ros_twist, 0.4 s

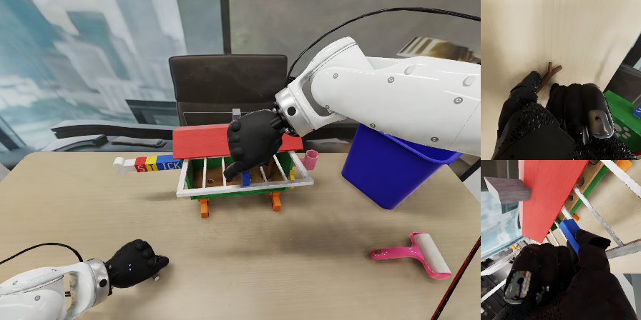R 479 -10 259, 19 0 -98, 6 -100 1, 10, tips -14 -141 199, -12 -155 192, -21 -125 110, -6 -125 109, 8 -117 98. L 360 232 16, 11 13 -99, 77 -63 0, 33, tips -18 122 206, -6 163 200, -19 123 108, -9 124 94, 8 116 92. Camera 166 -8 612, 69 1 -72, 1 -100 0

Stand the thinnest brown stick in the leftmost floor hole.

right_twist: {linear: {x: 0.000, y: 0.000, z: 0.000}, angular: {x: 0.00, y: 0.00, z: 0.00}}
right_gripper: {position: 0.000}
right_thumb: {thumb_x: 0.000, thumb_y: 0.000, thumb_z: 0.000}
right_index: {index_x: 0.000, index_y: 0.000, index_z: 0.000}
right_middle: {middle_x: 0.000, middle_y: 0.000, middle_z: 0.000}
right_ring: {ring_x: 0.000, ring_y: 0.000, ring_z: 0.000}
right_little: {little_x: 0.000, little_y: 0.000, little_z: 0.000}
left_twist: {linear: {x: 0.000, y: 0.001, z: -0.009}, angular: {x: 0.00, y: 0.00, z: 0.00}}
left_gripper: {position: 0.036}
left_thumb: {thumb_x: 0.000, thumb_y: 0.000, thumb_z: 0.000}
left_index: {index_x: 0.000, index_y: 0.000, index_z: 0.000}
left_middle: {middle_x: 0.000, middle_y: 0.000, middle_z: 0.000}
left_ring: {ring_x: 0.000, ring_y: 0.000, ring_z: 0.000}
left_little: {little_x: 0.000, little_y: 0.000, little_z: 0.000}
